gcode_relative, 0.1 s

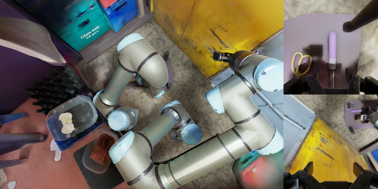R 375 -258 742, 51 -1 -86, 1 100 0, 87. L 389 64 123, 0 -1 -100, -99 -11 0, 62. Camera 86 10 1391, 10 10 -99, 17 -98 -9

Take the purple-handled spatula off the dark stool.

T2 G91 G1 X0.2 Y-0.1 Z-0.7 A0.0 B0.0 C0.0 S61.8
